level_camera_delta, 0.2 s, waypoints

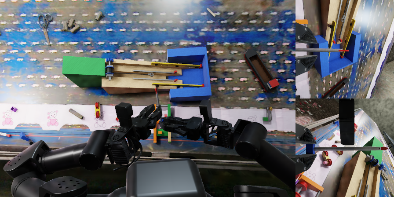R 4 924 125, -88 41 23, 45 62 65, 21. L -26 862 173, 45 62 65, 88 -41 -23, 25. Camera 1102, -7 97 24, 100 7 0

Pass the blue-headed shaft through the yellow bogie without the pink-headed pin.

R500500500500500500486 L511513513501501501498
